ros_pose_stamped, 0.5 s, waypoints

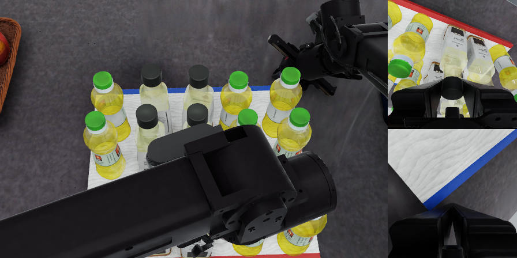R 554 -158 29, 36 51 -79, 28 75 61, 0. L 212 -6 200, 38 18 -91, -41 91 1, 30. Camera -2 2 760, 51 0 -86, 1 -100 0
right_pose: {position: {x: 0.5543, y: -0.1580, z: 0.0288}, orientation: {x: 0.192, y: 0.925, z: 0.300, w: 0.130}}
right_gripper: {position: 0.0000}
left_pose: {position: {x: 0.2118, y: -0.0059, z: 0.2002}, orientation: {x: -0.202, y: 0.955, z: 0.051, w: 0.209}}
left_gripper: {position: 0.0299}

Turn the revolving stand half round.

right_pose: {position: {x: 0.5543, y: -0.1581, z: 0.0288}, orientation: {x: 0.192, y: 0.925, z: 0.300, w: 0.130}}
left_pose: {position: {x: 0.2124, y: -0.0092, z: 0.2012}, orientation: {x: -0.203, y: 0.955, z: 0.047, w: 0.211}}
left_gripper: {position: 0.0160}
